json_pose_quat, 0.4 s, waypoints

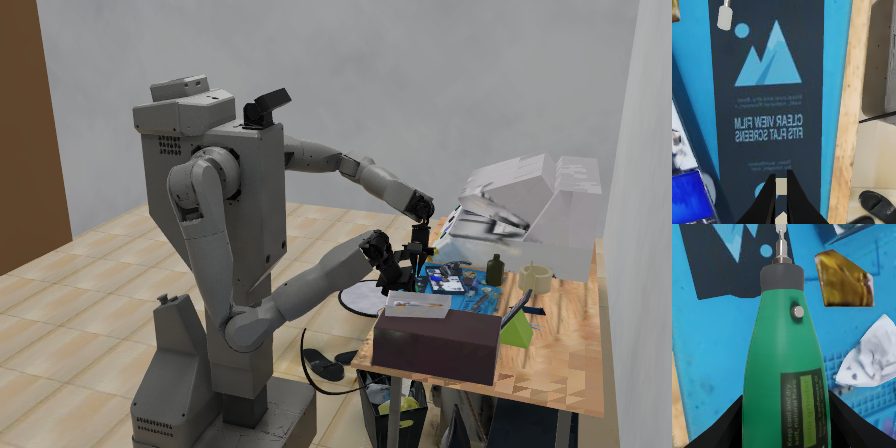R 550 3 36, 37 34 -87, 93 -15 34, 48. L 540 196 28, 0 -32 -95, -100 -2 1, 7. Base. Head 0 57. Camera 891 -1664 882, -30 89 -34, 95 32 0
{"right": {"position": [0.550, 0.003, 0.036], "rotation": [0.002, 0.713, 0.651, 0.260], "gripper": 0.048}, "left": {"position": [0.540, 0.196, 0.028], "rotation": [0.118, 0.705, -0.689, 0.115], "gripper": 0.007}, "base": [0.000, 0.000, 0.000], "head": [0.000, 0.999]}

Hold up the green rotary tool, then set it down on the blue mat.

{"right": {"position": [0.550, 0.004, 0.032], "rotation": [0.000, 0.714, 0.651, 0.260], "gripper": 0.006}, "left": {"position": [0.540, 0.198, 0.025], "rotation": [0.117, 0.707, -0.688, 0.115], "gripper": 0.004}, "base": [0.000, 0.000, 0.001]}
